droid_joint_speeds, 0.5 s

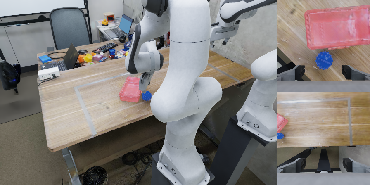R joints -1 -39 -1 -159 -1 120 46, 327 -262 315, 1 0 -100, -4 -100 0, 78. L joints -1 10 -11 -150 5 160 -16, 422 149 99, 0 0 -100, 70 -72 0, 78. Camera -352 624 727, 71 -39 -59, -48 -88 0

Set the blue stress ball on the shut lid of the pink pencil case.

[0.00, 0.00, 0.00, 0.00, 0.00, 0.00, 0.00, 0.00, -0.01, 0.00, 0.01, 0.00, -0.01, 0.00, 0.01, 0.00]
